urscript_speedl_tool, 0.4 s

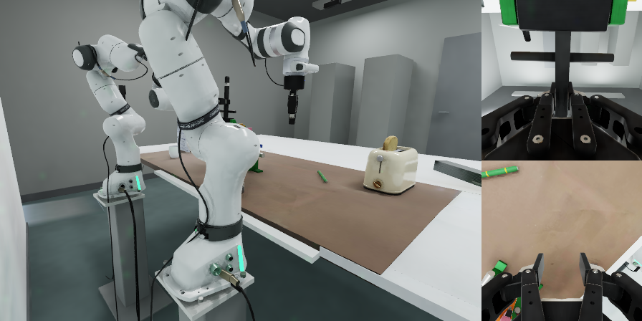R 194 55 941, 0 100 1, -27 0 -96, 48. L -67 -19 1187, 79 2 61, -61 0 79, 17. Camera 327, 0 22 98, 100 0 0

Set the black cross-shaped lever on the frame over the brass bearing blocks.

speedl(in_tool([0.000, 0.000, 0.000, 0.00, 0.00, 0.00]), a=5) # right
rq_move(114) # right
speedl(in_tool([-0.001, -0.001, 0.001, 0.00, 0.00, 0.00]), a=5) # left
rq_move(255) # left
